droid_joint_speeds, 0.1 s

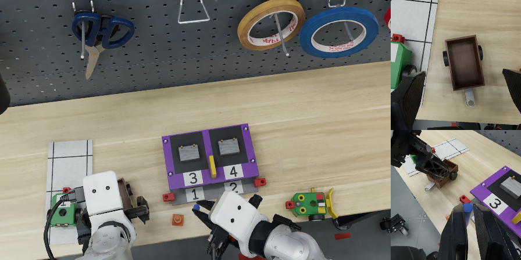R joints -11 -13 30 -14 -3 27 20, 224 36 107, 51 72 -47, 81 -58 -1, 9. L joints -12 12 2 -20 -32 65 28, 251 178 58, 56 9 -82, 13 -99 -2, 79. Camera 107 55 787, 35 -3 -94, -10 -100 0

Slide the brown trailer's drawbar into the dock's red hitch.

[0.00, 0.00, 0.00, 0.00, 0.00, 0.00, 0.00, 1.00, 0.01, 0.66, -0.25, 0.09, 0.02, -0.22, -0.76, 0.03]
